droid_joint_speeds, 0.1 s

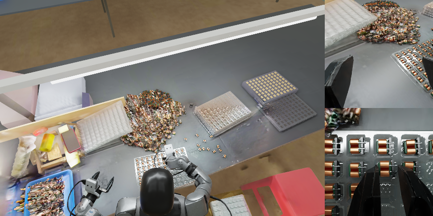R joints -46 -26 41 2 92 49 -61, 308 -48 23, 49 10 -87, 23 -97 1, 20. L joints 17 18 76 -38 -23 48 -80, 159 285 182, 90 -35 -25, -34 -94 9, 80. Camera -87 -10 1133, 57 0 -82, -1 -100 -1

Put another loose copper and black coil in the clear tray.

[0.02, 0.01, 0.00, -0.05, 0.02, 0.00, -0.04, 1.00, 0.00, 0.00, 0.00, 0.00, 0.00, 0.00, 0.00, 0.00]
